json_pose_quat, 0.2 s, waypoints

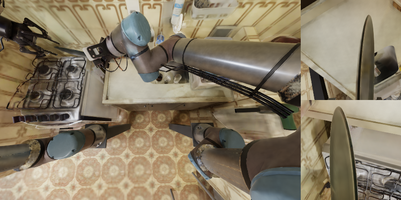R 418 255 489, 24 76 -61, -94 3 -34, 6. L 452 459 513, -5 -74 -67, 86 -38 35, 49. Camera 101 -1 857, 24 -1 -97, -1 -100 1
{"right": {"position": [0.418, 0.255, 0.489], "rotation": [0.405, -0.674, 0.591, 0.179], "gripper": 0.006}, "left": {"position": [0.452, 0.459, 0.513], "rotation": [0.343, 0.800, 0.440, -0.222], "gripper": 0.049}}

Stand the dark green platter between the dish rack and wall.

{"right": {"position": [0.412, 0.219, 0.498], "rotation": [0.385, -0.619, 0.661, 0.178], "gripper": 0.000}, "left": {"position": [0.455, 0.503, 0.551], "gripper": 0.050}}
